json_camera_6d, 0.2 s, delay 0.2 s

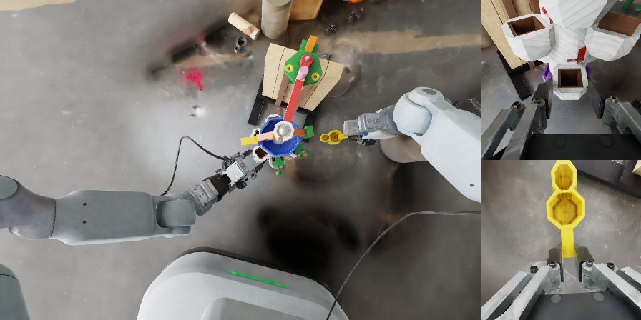R 349 -78 894, -12 8 99, -9 -99 7, 14. L 56 -12 808, 71 -49 51, 60 79 -7, 40. Camera 967, -5 -7 -100
{"right": {"position": [0.349, -0.078, 0.894], "rotation": [-0.988, 0.082, -0.129, -0.091, -0.993, 0.070], "gripper": 0.014}, "left": {"position": [0.056, -0.012, 0.808], "rotation": [0.369, -0.357, -0.858, 0.603, 0.795, -0.071], "gripper": 0.040}}

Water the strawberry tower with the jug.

{"right": {"position": [0.350, -0.076, 0.905], "rotation": [-0.988, 0.059, -0.141, -0.069, -0.995, 0.066], "gripper": 0.000}, "left": {"position": [0.056, -0.012, 0.808], "rotation": [0.369, -0.356, -0.859, 0.602, 0.795, -0.071], "gripper": 0.000}}
